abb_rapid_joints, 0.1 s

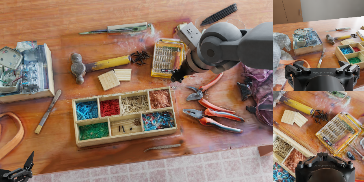R joints 33 55 -104 95 121 -34 13, 485 -119 51, 15 25 -96, 56 -82 -13, 3. L joints 129 -72 -73 -136 -29 30 30, 304 335 159, 79 -22 -57, -26 -96 1, 102. Camera 107 45 986, 35 -5 -93, -13 -99 0
T_ROB_R: MoveAbsJ [32.9,55.3,-103.5,95.2,120.6,-33.6,12.6], vmax, fine, tool0;
T_ROB_R: g_MoveTo 3.2;
T_ROB_L: MoveAbsJ [128.5,-71.9,-73.4,-136.2,-28.7,30.2,30.2], vmax, fine, tool0;
T_ROB_L: g_MoveTo 101.8;

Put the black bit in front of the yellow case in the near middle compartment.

T_ROB_R: MoveAbsJ [34.1,55.0,-103.3,96.2,121.6,-34.1,13.1], vmax, fine, tool0;
T_ROB_R: g_MoveTo 0.0;
